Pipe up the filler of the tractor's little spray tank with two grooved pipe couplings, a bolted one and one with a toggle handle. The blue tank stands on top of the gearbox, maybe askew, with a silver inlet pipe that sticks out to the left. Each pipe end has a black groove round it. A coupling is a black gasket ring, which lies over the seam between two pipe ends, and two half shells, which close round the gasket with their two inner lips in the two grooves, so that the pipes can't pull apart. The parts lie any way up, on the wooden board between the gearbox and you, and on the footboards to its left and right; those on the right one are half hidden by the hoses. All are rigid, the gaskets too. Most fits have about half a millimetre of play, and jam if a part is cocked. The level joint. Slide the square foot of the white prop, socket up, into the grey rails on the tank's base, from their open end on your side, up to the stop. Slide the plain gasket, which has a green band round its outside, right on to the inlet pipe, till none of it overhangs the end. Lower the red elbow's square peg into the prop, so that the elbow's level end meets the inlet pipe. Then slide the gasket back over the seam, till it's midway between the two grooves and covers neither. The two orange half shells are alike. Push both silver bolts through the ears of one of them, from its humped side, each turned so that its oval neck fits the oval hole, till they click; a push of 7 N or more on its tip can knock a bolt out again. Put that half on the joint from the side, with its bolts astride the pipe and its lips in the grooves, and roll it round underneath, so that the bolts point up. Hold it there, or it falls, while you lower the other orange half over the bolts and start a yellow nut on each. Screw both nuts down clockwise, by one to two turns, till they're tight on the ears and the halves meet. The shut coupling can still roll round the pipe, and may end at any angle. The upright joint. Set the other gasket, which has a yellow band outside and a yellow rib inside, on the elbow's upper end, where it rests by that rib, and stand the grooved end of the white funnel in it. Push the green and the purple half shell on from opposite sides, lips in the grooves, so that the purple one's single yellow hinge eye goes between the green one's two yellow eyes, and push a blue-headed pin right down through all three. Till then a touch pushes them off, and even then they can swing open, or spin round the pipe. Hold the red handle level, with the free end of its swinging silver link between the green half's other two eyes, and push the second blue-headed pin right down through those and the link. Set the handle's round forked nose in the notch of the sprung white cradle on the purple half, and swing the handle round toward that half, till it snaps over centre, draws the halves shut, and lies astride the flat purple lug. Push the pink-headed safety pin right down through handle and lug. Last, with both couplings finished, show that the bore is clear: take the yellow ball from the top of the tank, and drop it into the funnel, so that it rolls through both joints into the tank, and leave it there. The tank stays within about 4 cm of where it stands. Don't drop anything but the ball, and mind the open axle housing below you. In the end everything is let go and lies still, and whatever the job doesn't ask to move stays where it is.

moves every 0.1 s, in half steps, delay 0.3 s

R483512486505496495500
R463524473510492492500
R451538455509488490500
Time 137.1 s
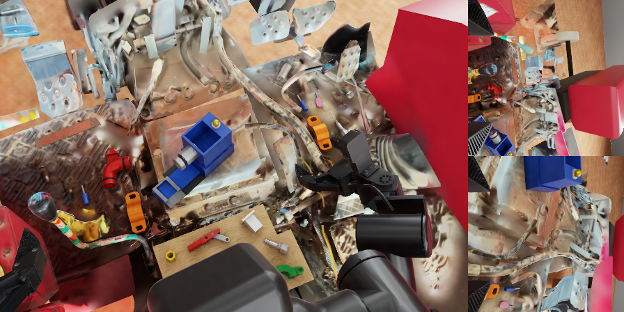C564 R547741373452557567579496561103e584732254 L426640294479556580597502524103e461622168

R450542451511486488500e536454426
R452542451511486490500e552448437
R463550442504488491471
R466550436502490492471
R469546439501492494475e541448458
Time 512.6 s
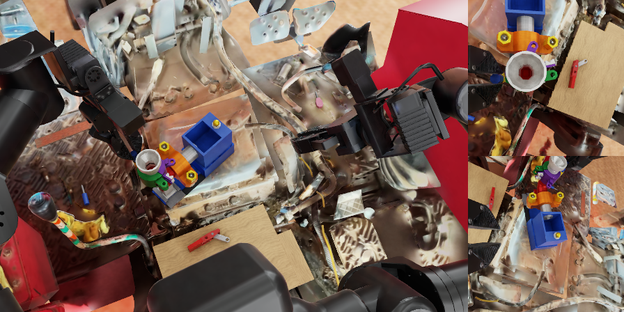C564 R534698356446580526572528564017e628666300 L449718360517597482428500431013e418646294

hold
L500502500498502500517
L500502500498502500517
L502502500500500500515
L504498501500500500506
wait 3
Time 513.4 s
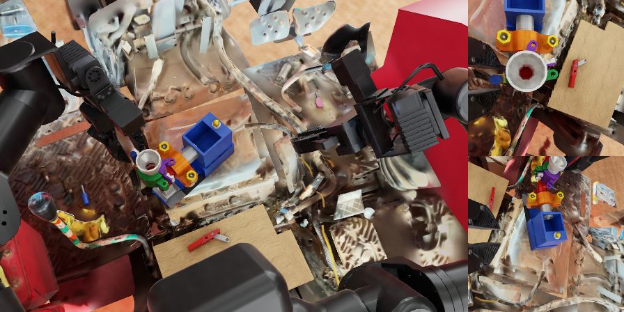C564 R534698356446580526572528564017e628666300 L449719360517597481428499431028e418647295

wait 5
L498488501
L495476503
L494464509
L493454511
L492458508502486500500
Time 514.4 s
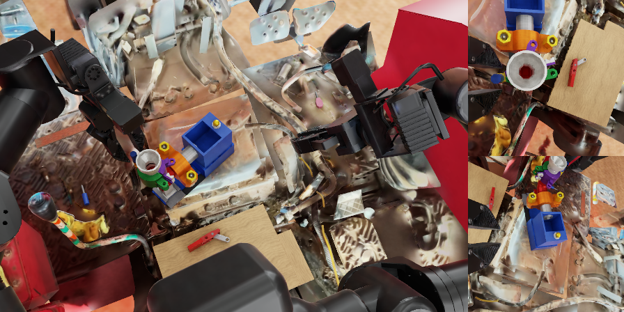C564 R534698356446580526572528564017e628666300 L449717360517597481428499431028e418646295

L491466504501472502500
L487472495499466506500
L486476490499462506500
L487480487499462504500
L483480486497462503500
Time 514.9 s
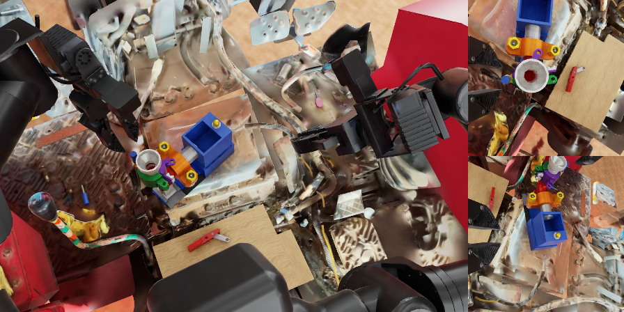C564 R534698356446580526572528564017e628666300 L448708361519597483440498420028e417640292

L485482484497462505500
L487486485499462506500
L488486483497462505500
L486488482497462503500
L487490485499462504500
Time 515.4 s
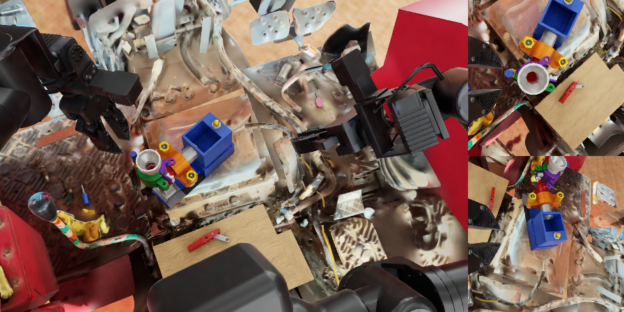C564 R534698356446580526572528564017e628666300 L446705358521597488472494404028e413629284

L488490483497462505500
L488490483497462505495
L489492485497462503495
L489492485497462503500
L489494485497462505500
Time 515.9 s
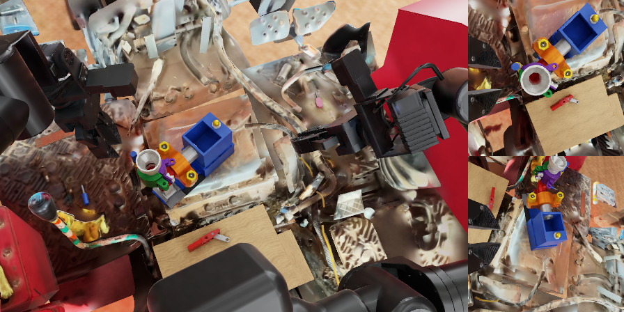C564 R534698356446580526572528564017e628666300 L443703354522597492508490401027e413621277

L489494487497462505500
L491494487497462505500
L492494490497462505500
L494492492497464505500
L495492497497464503500
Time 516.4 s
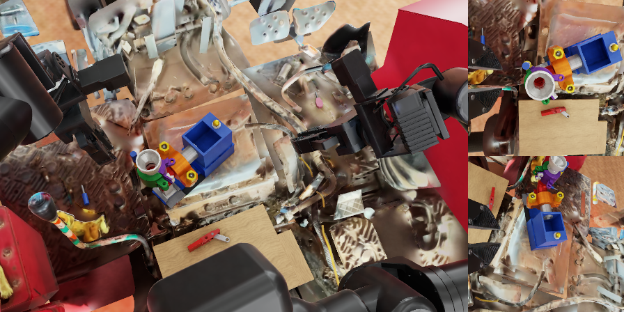C564 R534698356446580526572528564017e628666300 L441702350521598496543487411024e415617274

L492492498497462503500
L492494500497462505500
L493494504497462505500
L494496507497462505500
L492500508496462507500
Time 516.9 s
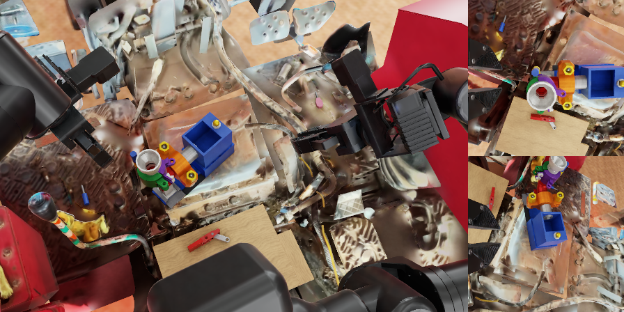C564 R534698356446580526572528564017e628666300 L440701349519598499572486432024e419615275

L489504510496462507500e519512523
L485508513496462507500e521512526
L486514517497462505500
L481520520496462509500
L472534524497462512500
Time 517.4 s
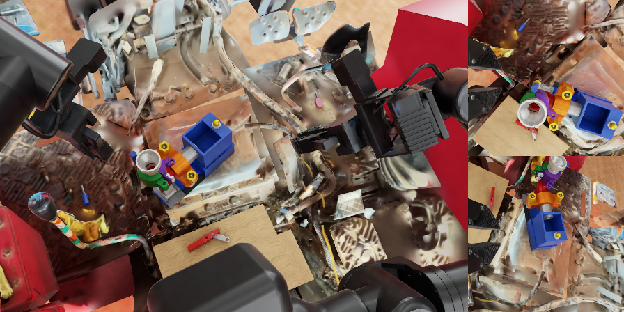C564 R534698356446580526572528564017e628666300 L439701351514599502591487461024e425616280

L465546526497462514500
L457558523497468514500
L458564519499476512500
L462566513498478510500e485536519
L463568508498482508500e475538517
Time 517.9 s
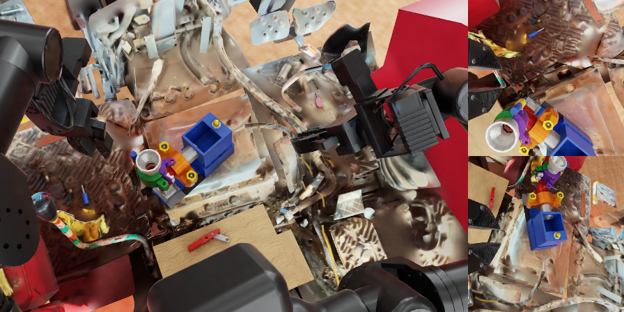C564 R534698356446580526572528564017e628666300 L434710357506600503600494493024e431621287

L466572506499486506500
L467574500499488506500
L478550497499492506500
L479550493497494503500e464532504
L471558499499492504500e456544504
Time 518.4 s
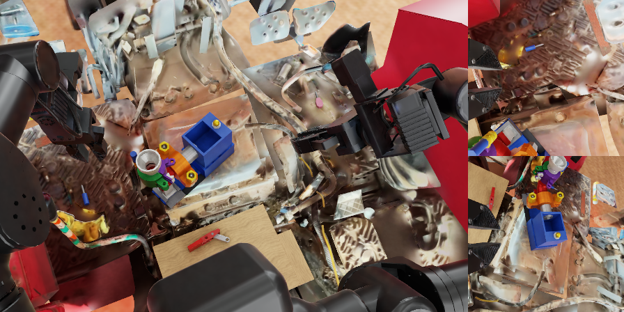C564 R534698356446580526572528564017e628666300 L425726361499600505600501508024e428629292

L474574496500490500500
L485552494
L482550491498496501500
L472560495499494504500e465546502
L467574490499494506500e457558500
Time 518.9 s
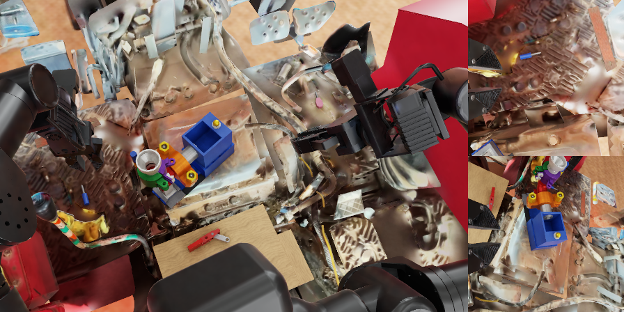C564 R534698356446580526572528564017e628666300 L421740361495600504599504514024e422637293

L485552492
L488552489498496500500
L479560495500496502500
L470572489500494502500e474556498
L478550489e473546493
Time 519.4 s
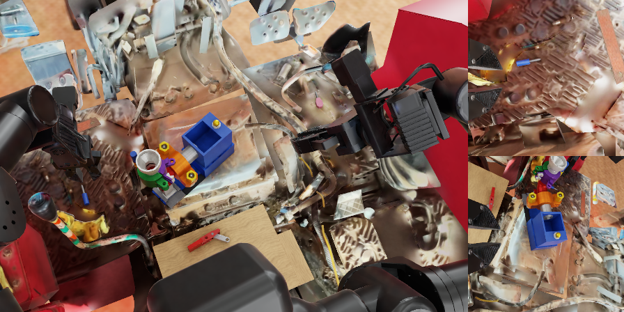C564 R534698356446580526572528564017e628666300 L415752361492600505598507518024e416646293

L484552488498496500500
L479556493500496502500
L478558489
L482548488500498502500
L485532492
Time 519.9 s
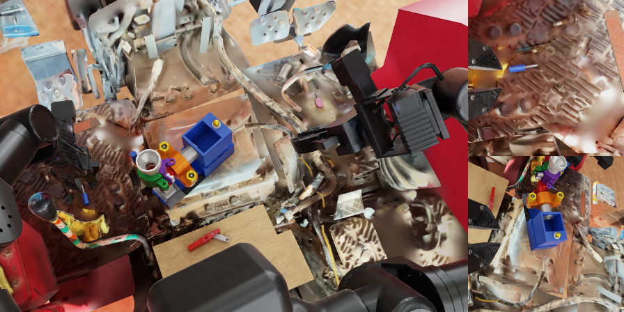C564 R534698356446580526572528564017e628666300 L410767360490599505597509521024e413655293

L488526491e489526495
L487524493e487528493
L492524492500496500500
L492520492
L493516494
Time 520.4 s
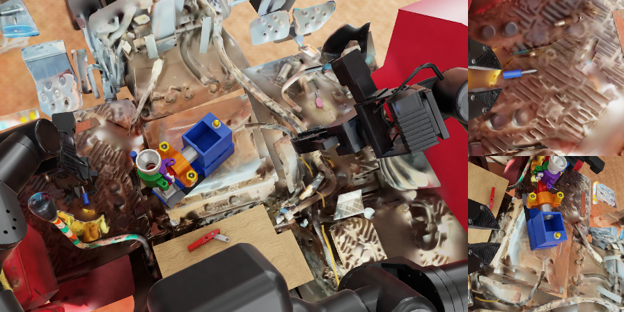C564 R534698356446580526572528564017e628666300 L407775359489599505597510522024e412661293

L493514496
L491514496
L491514496
L493510496
L497504497e495510497
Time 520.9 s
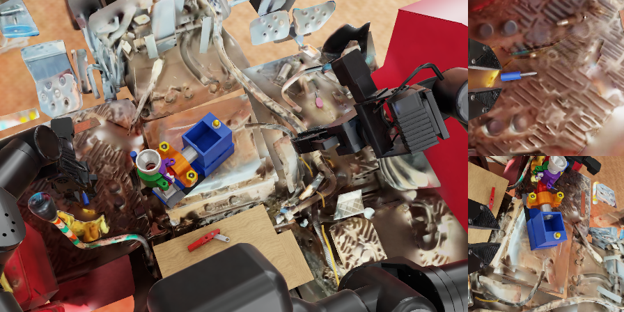C564 R534698356446580526572528564017e628666300 L405779358489599505597510523024e411664293

hold
hold
L495502497
L495500497
L497500497
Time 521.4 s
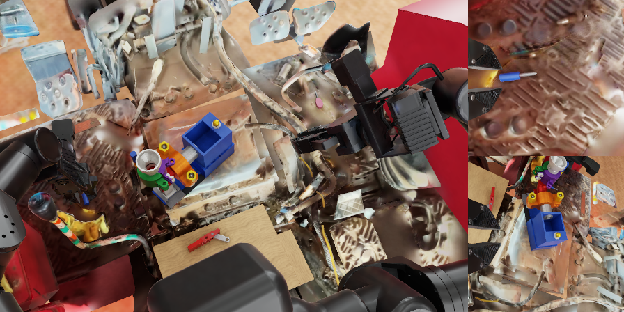C564 R534698356446580526572528564017e628666300 L405780358489599505597510523024e410666292

hold
hold
hold
hold
hold
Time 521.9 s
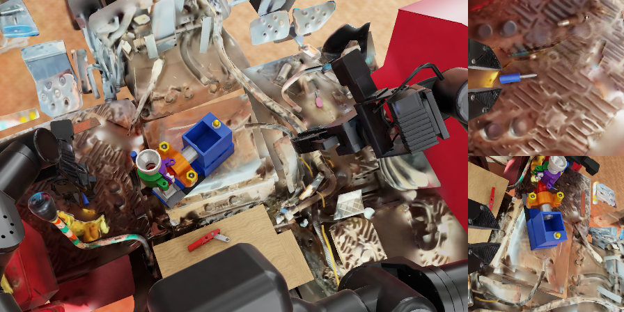C564 R534698356446580526572528564017e628666300 L405780358488599505597510523024e411666293

L500506502498498501500
L500512502
L501516502498498500500
L502516499
L500516500
L500516500e509526504
L498516501e509526504
L502518500e511524505
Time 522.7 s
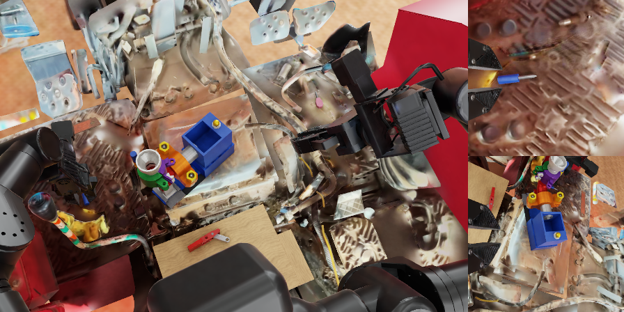C564 R534698356446580526572528564017e628666300 L404783358488599503596510525024e413669294

L500518500
L504516501e513524505
L502516500e513524505
L504512501e513520505
L502510500e513518505
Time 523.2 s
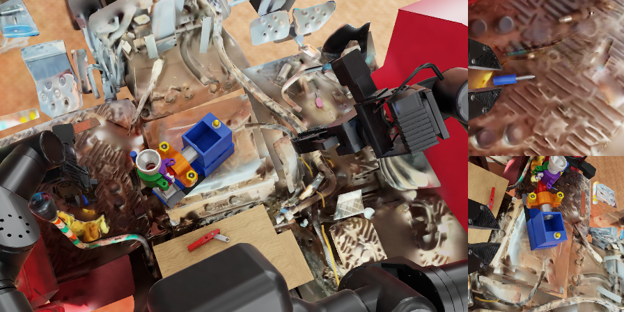C564 R534698356446580526572528564017e628666300 L403786358488599503596511524024e413673294

L503510503e515518506
L504508501498500500476e513514505
L504504501498500500476e511510505
L505502503500500498485
L504502501500500498488
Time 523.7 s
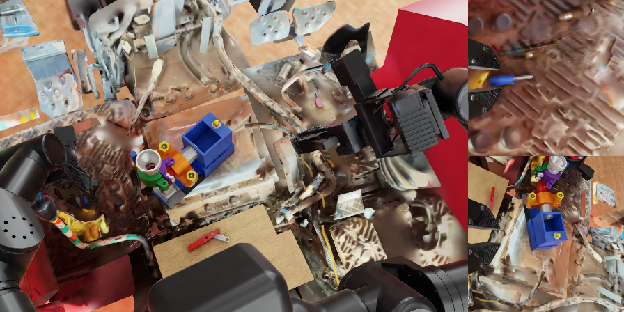C564 R534698356446580526572528564017e628666300 L403789358488599502596511525016e414676294

L502502500500500500488
L502502500500500500488
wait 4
L502502500500500500514
L502502500500500500507
L502500499500500500505
L500498502
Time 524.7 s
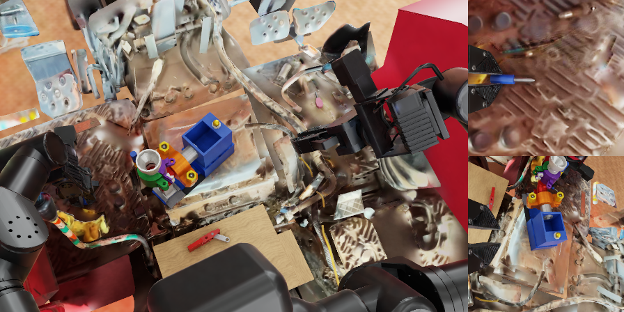C564 R534698356446580526572528564017e628666300 L403789358488599503596511525013e415677294

L498496501
L496496501
L498500500
L498504500
L500504500500500500481
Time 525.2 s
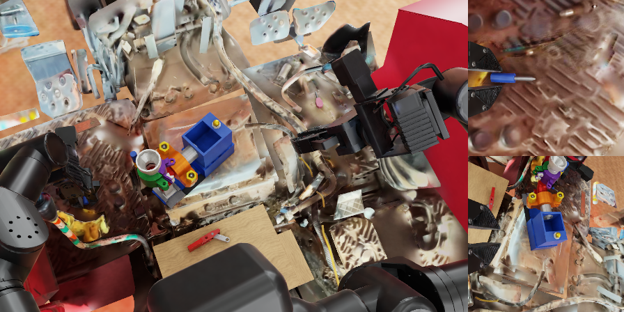C564 R534698356446580526572528564017e628666300 L404789358488599503596511525019e416677294

L502504500500500500481
L502502500500500500488
L502502499500500500488
L502502499500500500488
hold
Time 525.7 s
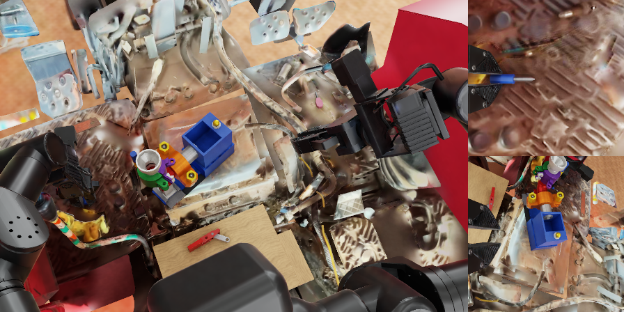C564 R534698356446580526572528564017e628666300 L403789358488599503596511525012e415677294

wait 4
R489514493503494495500 L502484499
R477528486507486489500 L502464499
R463542475508476485500 L497440503499508504490
R458548471509472482500 L495430505500516510490
R469534476505480487500 L498448508502514509490
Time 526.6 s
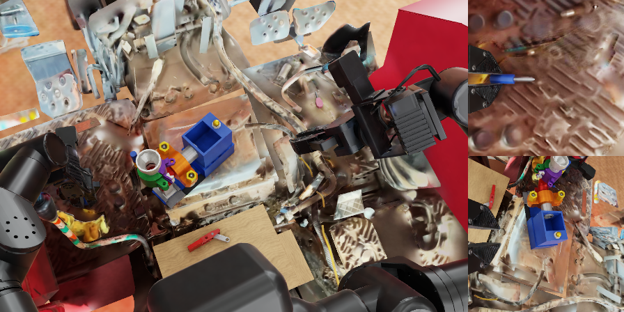C564 R533701356448581526570523568017e627665302 L404787357488599502596511525012e414674294

R469536476505478487500 L498448508500518510490
R462548477509474482500 L493440504498526518490
R469538474503480486500 L498452510499520514490
R469538474503478486505 L500452508497522512490
R462548477506474483500 L494442507496528517490
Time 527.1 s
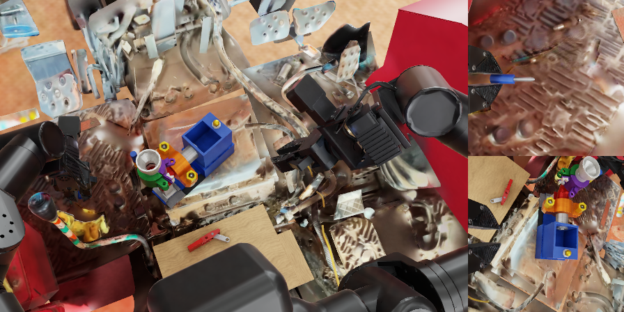C564 R523711351455586522556508582017e623659310 L403773358479598503597521508012e412664293

R469538474503478486500 L498450510499520512490
R471538475501478488500 L497452512499520512490
R463546475504472484500 L494444509494528517490e510474502
R471540475501478486500 L500454510497522512490e508482502
R471540475501478488500 L507458512498520510490
